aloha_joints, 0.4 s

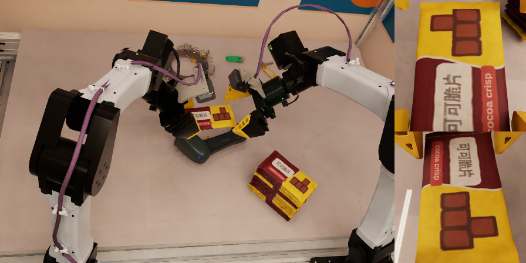R joints 22 107 85 -49 -46 -62, 338 -47 158, -6 75 -65, 100 4 -5, 92. L joints -23 101 78 -42 39 52, 330 50 153, 4 -71 -71, -100 -9 3, 66. Camera -239 205 887, 58 -18 -80, -10 -98 14
[-0.407, 1.770, 1.355, -0.728, 0.682, 0.914, 0.71, 0.376, 1.867, 1.486, -0.862, -0.808, -1.081, 0.99]

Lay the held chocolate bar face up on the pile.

[-0.418, 1.774, 1.356, -0.752, 0.669, 0.936, 0.26, 0.417, 1.838, 1.417, -0.748, -0.829, -1.030, 1.00]
